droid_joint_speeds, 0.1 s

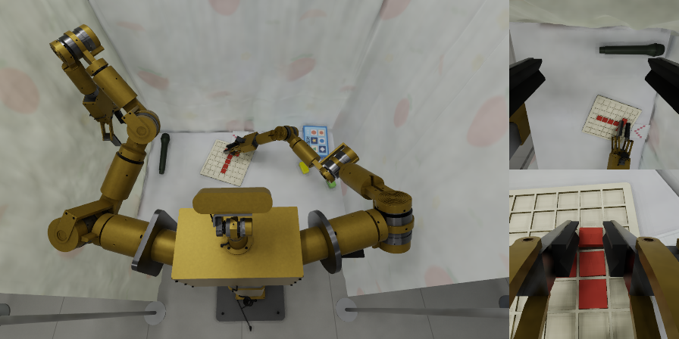R joints -43 88 61 -41 57 52 -49, 553 100 29, 22 69 -69, 93 -36 -6, 24. L joints -35 108 -152 -64 114 134 -40, 404 467 392, 0 3 -100, 100 2 0, 91. Camera -200 -48 1248, 46 0 -89, -1 -100 -1

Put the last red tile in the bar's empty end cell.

[0.00, 0.00, 0.00, 0.00, 0.00, 0.00, 0.00, 0.59, 0.00, 0.00, 0.00, 0.00, 0.00, 0.00, 0.00, 0.00]
